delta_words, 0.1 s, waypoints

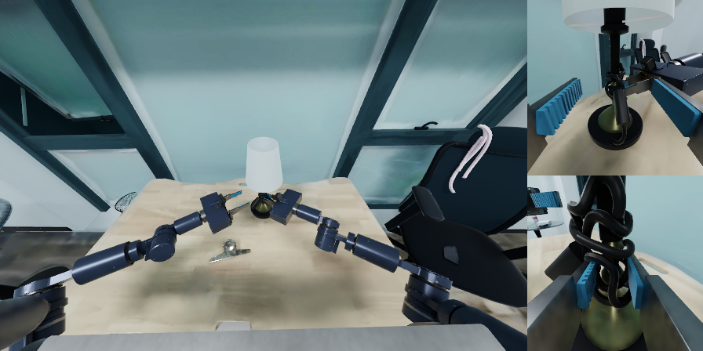R -7 547 467, -82 15 55, 56 1 83, 25. L -99 496 414, 86 0 51, 51 1 -86, 69. Base. Camera 700, -1 66 75, 100 2 0

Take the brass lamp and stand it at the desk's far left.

R right 3 down 8 away 2 tipright 1 close 25 L left 1 away 1 close 1 B500500501
